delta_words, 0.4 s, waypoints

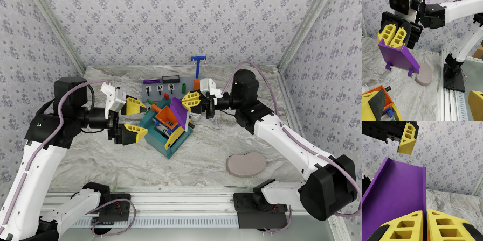R 9 515 367, -100 7 1, 0 -19 98, 3. L -111 473 279, 96 25 9, 15 -20 -97, 78. Camera 855, -1 86 50, 100 1 0

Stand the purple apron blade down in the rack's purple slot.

R left 17 down 11 near 37 tipnear 5 ccw 10 tipleft 1 close 3 L right 15 down 16 away 2 tipaway 3 cw 2 tipleft 1 open 1
